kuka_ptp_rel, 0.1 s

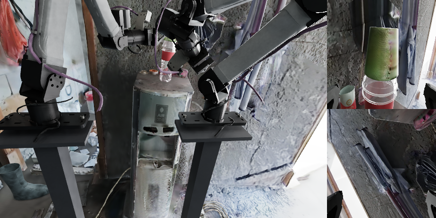R joints 43 51 32 -53 56 -74, 209 -227 167, 69 -50 -52, 72 47 51, 89. L joints -30 112 53 64 26 -4, 415 -93 233, 56 -82 9, -83 -56 3, 89. Camera -415 -1 286, 88 -16 -46, -14 -99 7

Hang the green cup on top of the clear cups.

R: GRIP(89.5)
L: PTP_REL {A1 0.16, A2 -0.33, A3 -0.26, A4 -0.24, A5 0.26, A6 0.00}
L: GRIP(89.6)
